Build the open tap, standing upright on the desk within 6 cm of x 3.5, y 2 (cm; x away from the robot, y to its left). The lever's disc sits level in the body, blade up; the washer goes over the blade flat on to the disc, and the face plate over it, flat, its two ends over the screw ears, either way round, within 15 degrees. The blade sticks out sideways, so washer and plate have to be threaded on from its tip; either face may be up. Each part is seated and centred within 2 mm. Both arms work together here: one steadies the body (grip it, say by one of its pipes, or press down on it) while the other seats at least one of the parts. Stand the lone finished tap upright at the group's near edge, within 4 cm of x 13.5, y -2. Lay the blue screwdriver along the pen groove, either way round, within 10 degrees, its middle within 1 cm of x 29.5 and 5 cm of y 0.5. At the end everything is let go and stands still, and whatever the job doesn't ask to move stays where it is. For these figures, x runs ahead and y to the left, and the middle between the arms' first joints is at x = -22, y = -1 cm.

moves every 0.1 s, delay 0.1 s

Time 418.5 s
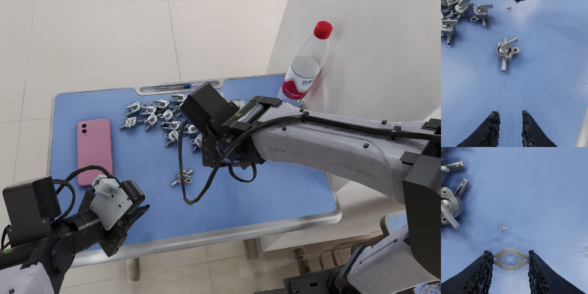C563 R516649319499593537600497509030 L477646289563556553565498424020

R468464499532462514500
R466463497532462517500
R464461494530460520500
R461459492529459523500
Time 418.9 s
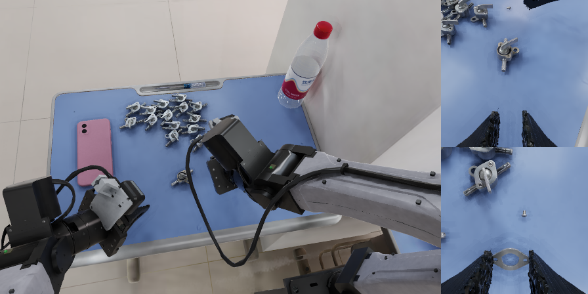C563 R515649313478583551590497544030 L477646289563556553565498424020

R459456490528458526500
R459454489527458529500
R462451488526458531500
R465450489525460532500
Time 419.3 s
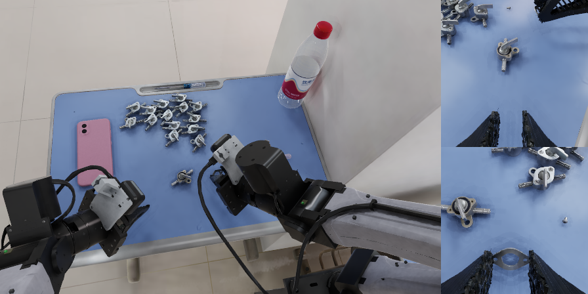C563 R511649306447570548568501574030 L477646289563556553565498424020

R467449489524462532500
R468457494522469528500
R471468498518476523500
R473479503515485517500
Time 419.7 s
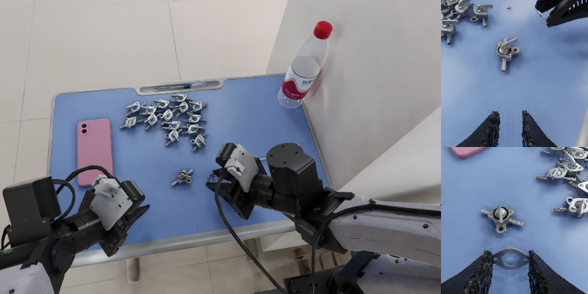C563 R507648303423553535544505590030 L477646289563556553565498424020

R475484507513491514500
R478485508511495512500
R480486507510496510500
R482481507509496510500
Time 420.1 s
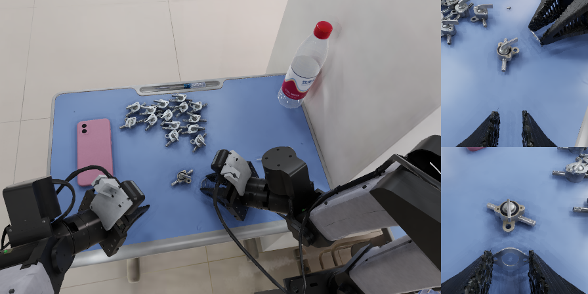C563 R505653303419550530538505592030 L477646289563556553565498424020

R483480505508496509500
R485481503507497508500
R486481503506497507500
R487481503506497507500
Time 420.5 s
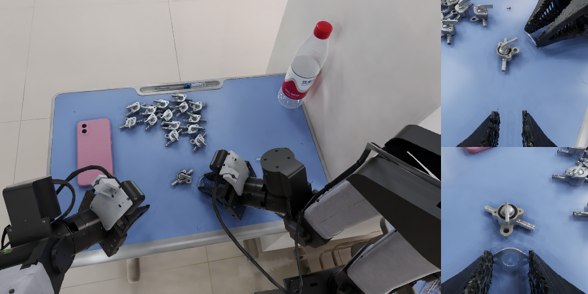C563 R504654304418548531537504593030 L477646289563556553565498424020

R488481503505497506500
R487481503505497506500
R487481503505497506500
R488481503505498506500
R490482505505498506500
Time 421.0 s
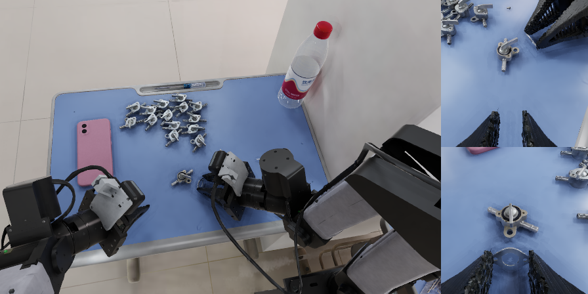C563 R503653303417547530536504593030 L477646289563556553565498424020

R492484505505499505500
R495488504503500504500
R497492502502500502500
R499497501
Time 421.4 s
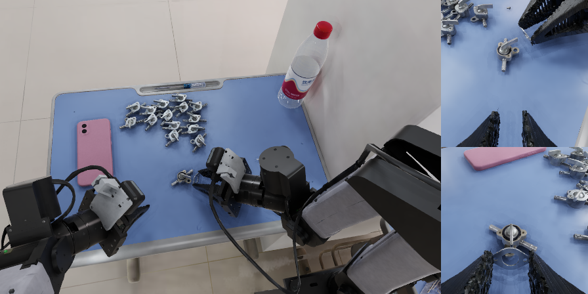C563 R501650304415542531534501594030 L477646289563556553565498424020

hold
R501502500
R501502500
R501502500
R501502500
R501502499
R501502499
R501502500
R501502500
R501502499
R501502499
hold
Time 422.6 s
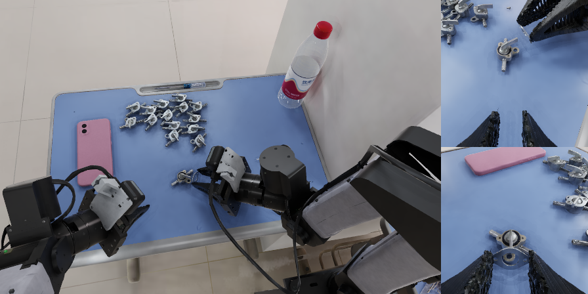C563 R500649305414541531534501594030 L477646289563556553565498424020

hold
R500502500
R499502501
R498503501
R497505502
R496506503
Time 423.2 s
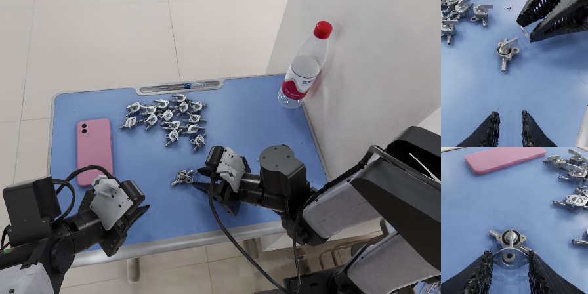C563 R500649305414541531534501594030 L477646289563556553565498424020

R495508503
R495506503
R495504503
R497501503
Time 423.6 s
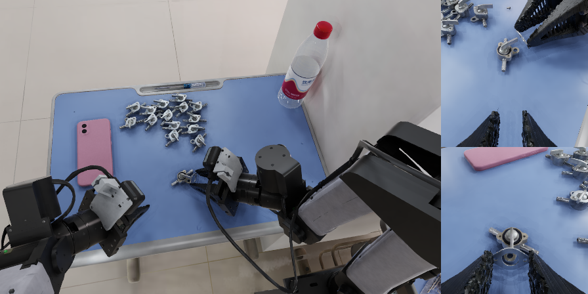C563 R499651305415543530534502594030 L477646289563556553565498424020

R498501503
R499501503
R499501503
R499501503
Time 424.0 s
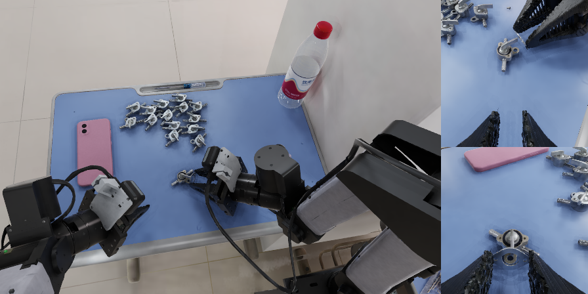C563 R499651305414542529533502594030 L477646289563556553565498424020

R499500503
R500499502
R500500502
hold
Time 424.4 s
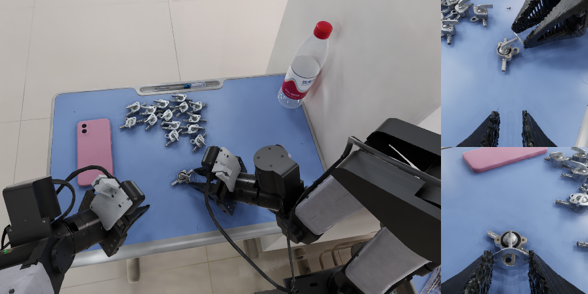C563 R499651305414542530534501594030 L477646289563556553565498424020

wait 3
R500501500
R499501500
R497501500
R496502500
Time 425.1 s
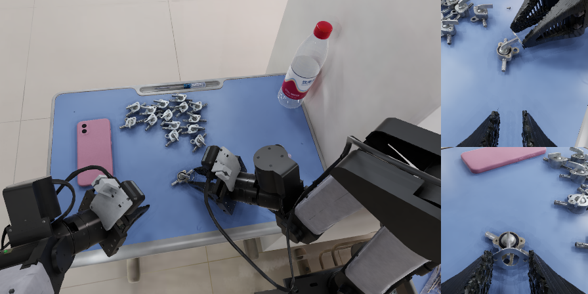C563 R498651306414541531534501594030 L477646289563556553565498424020

R495502500
R495501501500501501500
R496500502
R497500502
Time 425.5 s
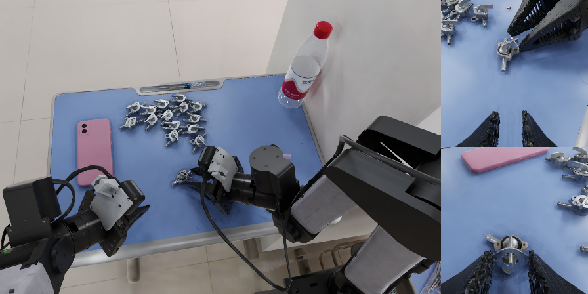C563 R497651306414541531534501594030 L477646289563556553565498424020

hold
hold
hold
hold
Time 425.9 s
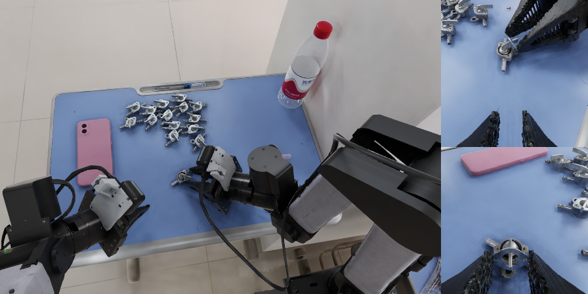C563 R496651306414541531534501594030 L477646289563556553565498424020

R500499500
hold
R499497500
R498496501501500501500
R497495501
R496494502501501502500
R494495502
R494495503
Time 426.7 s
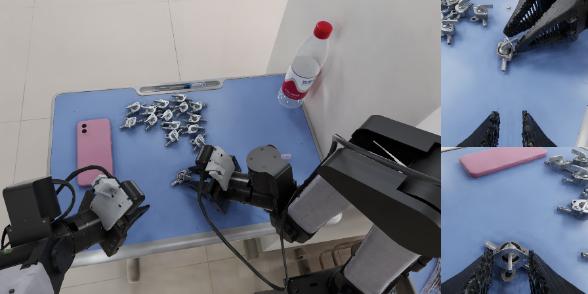C563 R495651306414540532535501594030 L477646289563556553565498424020

R495497503
R497499503
R498500501
hold
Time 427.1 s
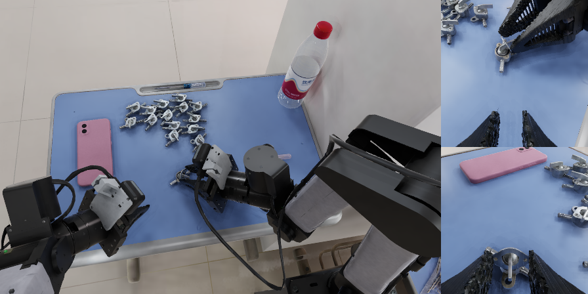C563 R494650307414539532535501594030 L477646289563556553565498424020

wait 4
R499499501
R498500501
R498500501501500501500
R498500501
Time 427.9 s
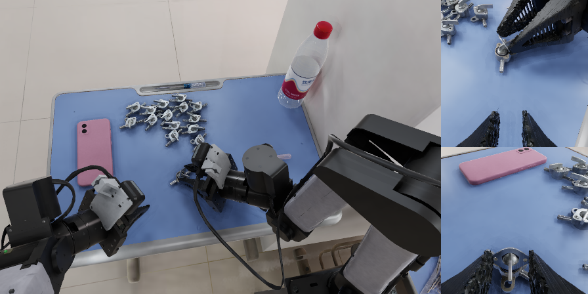C563 R493650307414539532535501594030 L477646289563556553565498424020

hold
hold
hold
hold
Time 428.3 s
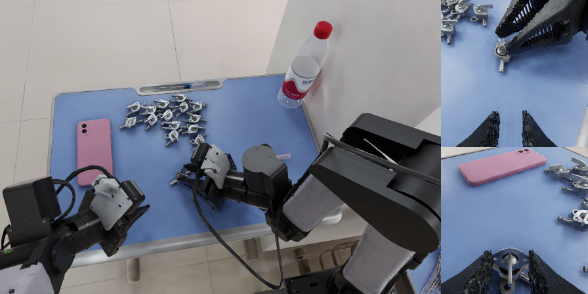C563 R493650307413538533535501594030 L477646289563556553565498424020

hold
R500500500500500500514
R500500500500500500508
hold
hold
